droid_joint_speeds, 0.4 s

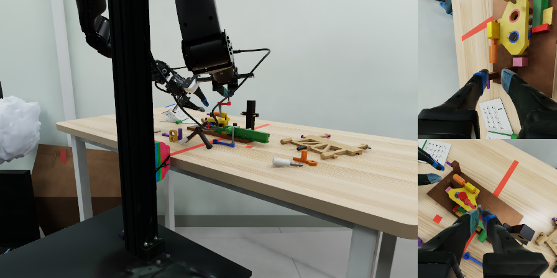R joints 7 11 -32 93 7 -1 -42, 346 -15 138, 70 33 -63, 50 -86 10, 3. L joints -36 -35 64 55 23 -12 -18, 392 117 80, 57 -54 -61, -69 8 -72, 19. Camera -400 -547 230, 75 61 -25, 63 -77 0

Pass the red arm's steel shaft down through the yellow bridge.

[-0.01, -0.10, 0.08, -0.12, 0.11, -0.05, 0.13, 1.00, 0.00, 0.00, 0.00, 0.00, 0.00, 0.00, 0.00, 0.81]
